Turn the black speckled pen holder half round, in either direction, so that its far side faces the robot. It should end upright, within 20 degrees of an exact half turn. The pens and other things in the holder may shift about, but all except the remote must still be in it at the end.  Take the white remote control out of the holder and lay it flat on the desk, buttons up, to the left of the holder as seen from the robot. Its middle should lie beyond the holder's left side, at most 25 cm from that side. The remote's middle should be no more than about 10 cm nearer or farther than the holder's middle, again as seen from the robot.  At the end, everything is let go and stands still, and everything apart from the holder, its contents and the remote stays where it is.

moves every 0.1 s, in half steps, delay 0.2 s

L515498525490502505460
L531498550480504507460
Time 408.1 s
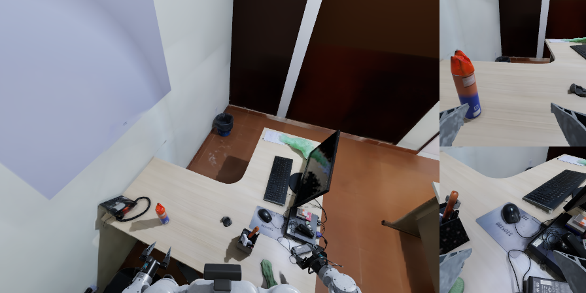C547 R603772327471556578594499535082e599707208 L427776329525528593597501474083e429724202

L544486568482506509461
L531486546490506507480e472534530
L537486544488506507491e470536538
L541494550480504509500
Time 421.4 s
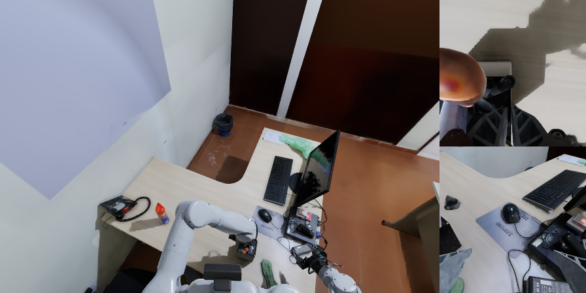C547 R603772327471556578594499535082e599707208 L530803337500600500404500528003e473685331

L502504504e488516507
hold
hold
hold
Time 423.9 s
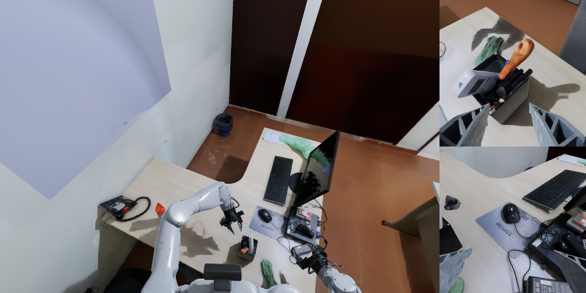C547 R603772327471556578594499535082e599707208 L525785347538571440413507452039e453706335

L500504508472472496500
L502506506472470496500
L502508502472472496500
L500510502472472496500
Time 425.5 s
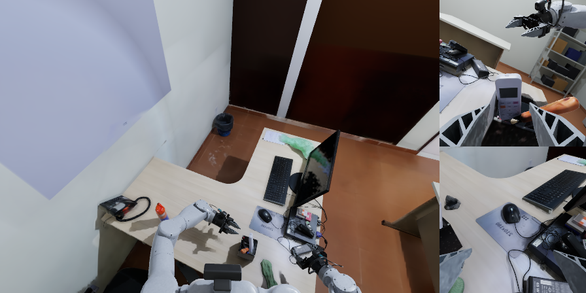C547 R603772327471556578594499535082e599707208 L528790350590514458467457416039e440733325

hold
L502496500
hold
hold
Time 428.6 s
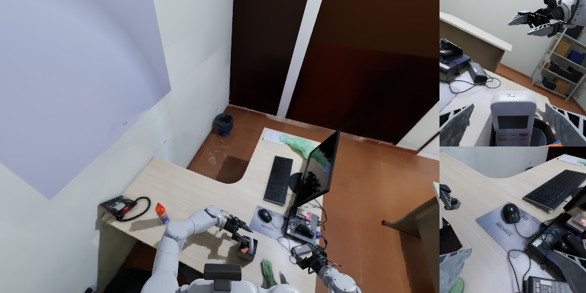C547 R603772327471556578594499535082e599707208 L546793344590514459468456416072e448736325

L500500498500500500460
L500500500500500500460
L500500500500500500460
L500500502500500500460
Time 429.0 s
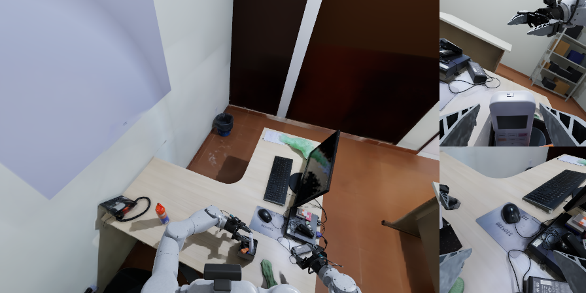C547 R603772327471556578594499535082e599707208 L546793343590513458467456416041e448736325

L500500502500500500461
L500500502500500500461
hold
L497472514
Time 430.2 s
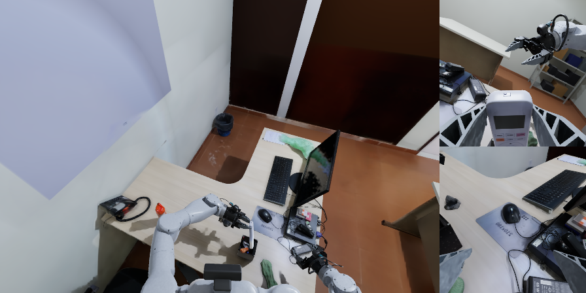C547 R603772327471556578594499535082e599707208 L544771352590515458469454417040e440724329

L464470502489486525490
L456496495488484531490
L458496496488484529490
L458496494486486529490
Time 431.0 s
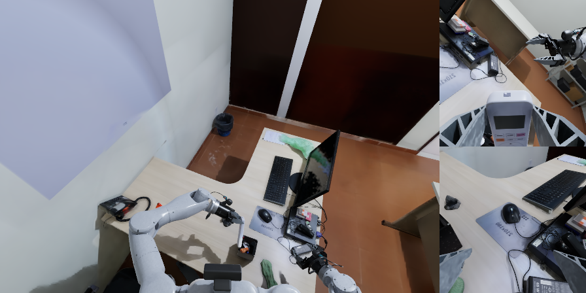C547 R603772327471556578594499535082e599707208 L529762353585545473511435425040e417709325

L464496498488484527490
L462504496488486529490
L462512496488484529490
L464524496488484529490
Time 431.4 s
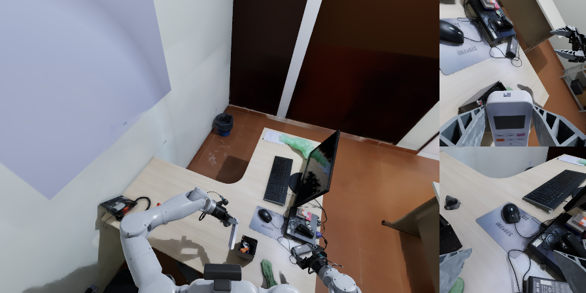C547 R603772327471556578594499535082e599707208 L521764353577560477532433433040e413705322

L464534496486484531490e506458506
L466542496486484531490e515454511
L464548498488486531490
L466552496488486531490
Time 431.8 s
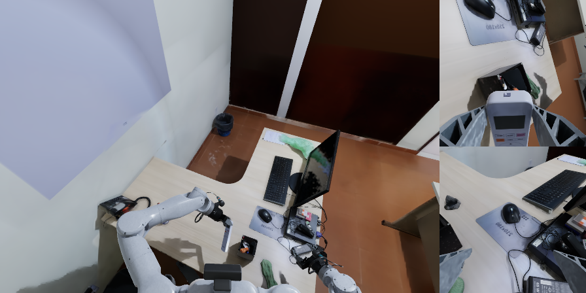C547 R603772327471556578594499535082e599707208 L512772352563575480558438447040e413700322

L466554498488484531490
L468554498488484531490
L466556500486484531490e543474524
L466556500486484531490e550474525
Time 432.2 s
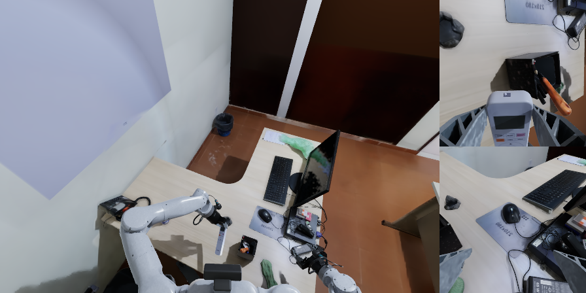C547 R603772327471556578594499535082e599707208 L505783352549585478574447459040e416696325

L462556502488484535490
L464556500488484533490
L466556500488484531490
L466558500486484531490
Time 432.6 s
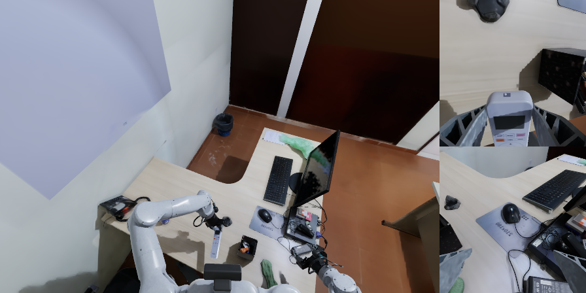C547 R603772327471556578594499535082e599707208 L497795351531591474589463475040e425693329

L466560498486484533490
L466560498486484533490
L476554493486484527490
L487540491487482513490e474646465
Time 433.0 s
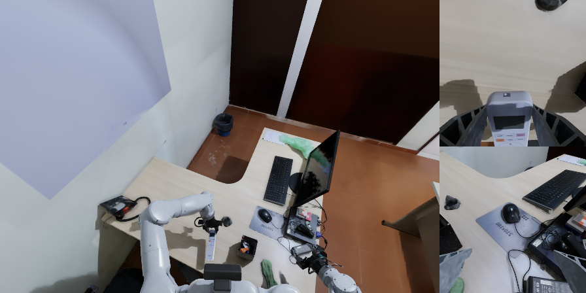C547 R603772327471556578594499535082e599707208 L489806351511594468598484487040e433699332

L489542491488484507490e499586476
L496538494494490504490
L500530498496496504490
L500524500498498504490
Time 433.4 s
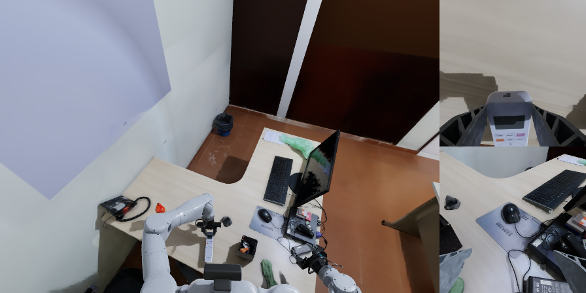C547 R603772327471556578594499535082e599707208 L485814351503593463600495496040e430721328

L500522498498498504490
L502516498
L502514500498498502490
L502512500
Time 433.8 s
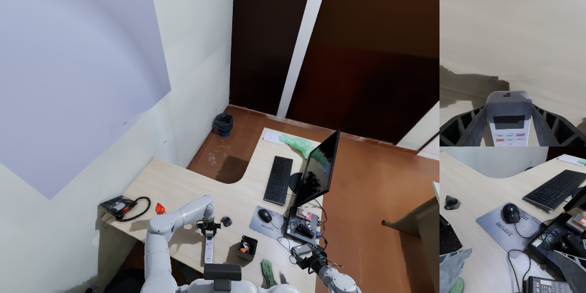C547 R603772327471556578594499535082e599707208 L484819350501592461600498498040e433724328

L502512498
L502512498498498500490
L502510500
L504504500
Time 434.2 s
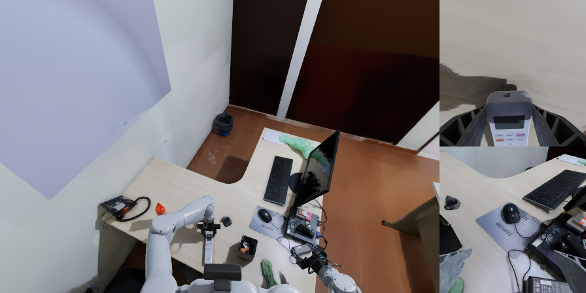C547 R603772327471556578594499535082e599707208 L484822351500592461600499499040e435725328

L504500498
L506500498
L506500500
hold
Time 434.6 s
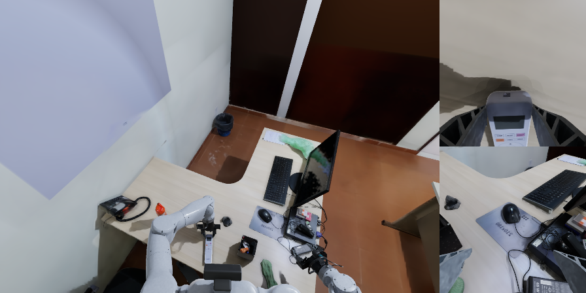C547 R603772327471556578594499535082e599707208 L484823351500592460600500499040e436726328

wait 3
L500502500
L500504500
L500506500
L500506500
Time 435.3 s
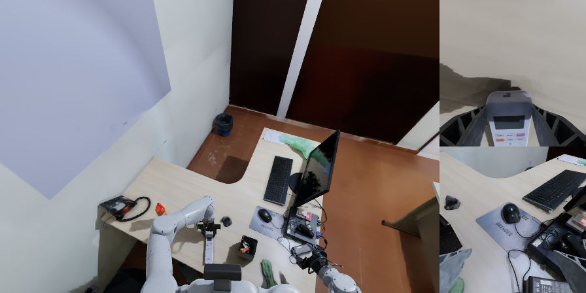C547 R603772327471556578594499535082e599707208 L484823350501592460600499499040e436726328

L498504500
hold
hold
hold
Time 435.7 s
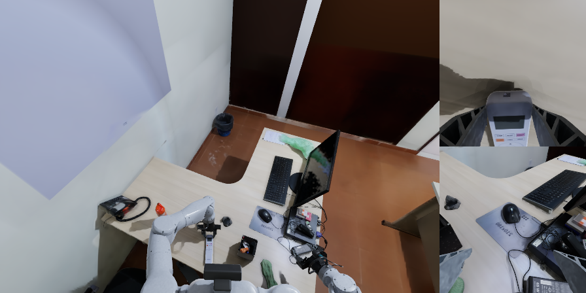C547 R603772327471556578594499535082e599707208 L484824350501592460600499499040e436726328

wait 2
L500500500500500502533
L500500500500500502533
L500472500502500500529
L498444500502500500509
L490416507516500499500
L492404506526500499500
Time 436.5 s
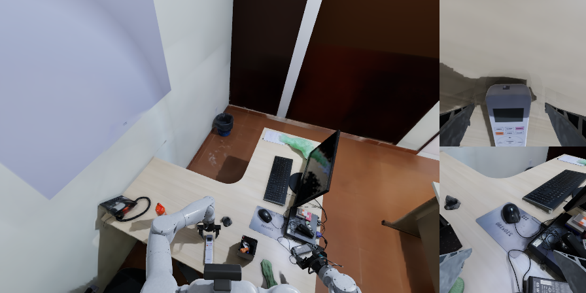C547 R603772327471556578594499535082e599707208 L484821350499592460600500499071e434725327

L484392507532502498500
L480390507536502500500
L484432505522500499500
L496474502508502500500
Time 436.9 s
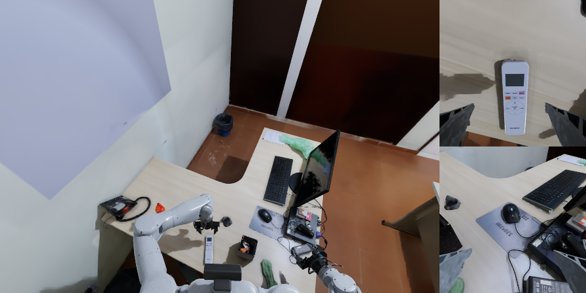C547 R603772327471556578594499535082e599707208 L482802351500597477600500499072e421717325

hold
hold
hold
hold
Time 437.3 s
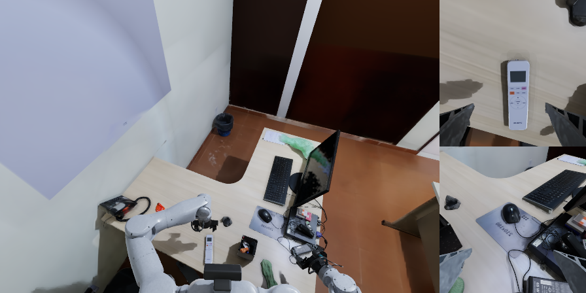C547 R603772327471556578594499535082e599707208 L480797351500599484600500499072e416713323

hold
hold
hold
hold
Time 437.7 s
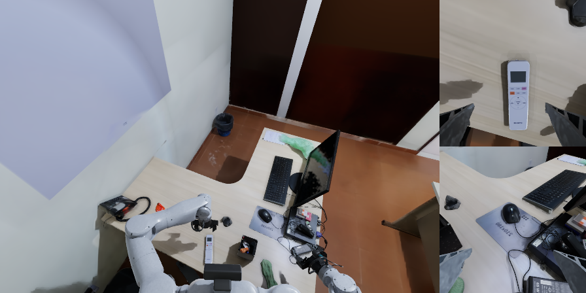C547 R603772327471556578594499535082e599707208 L480796351500599484600500499072e416712323

hold
hold
hold
hold
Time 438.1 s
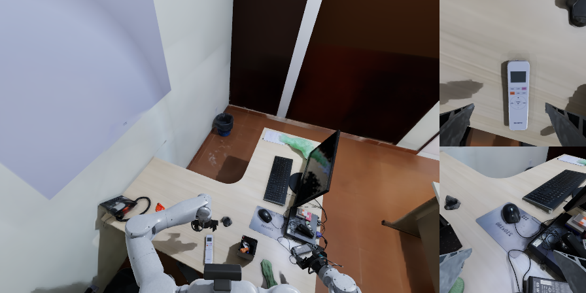C547 R603772327471556578594499535082e599707208 L480796351500599484600500499072e416712323

hold
hold
hold
hold
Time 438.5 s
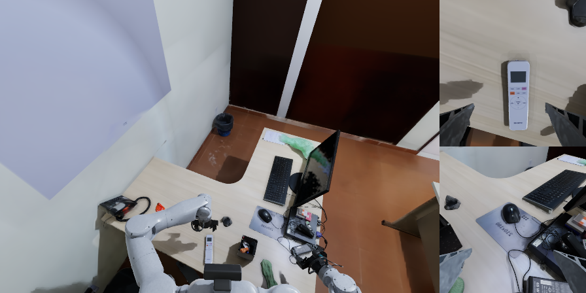C547 R603772327471556578594499535082e599707208 L480796351500599484600500499072e416712323

done
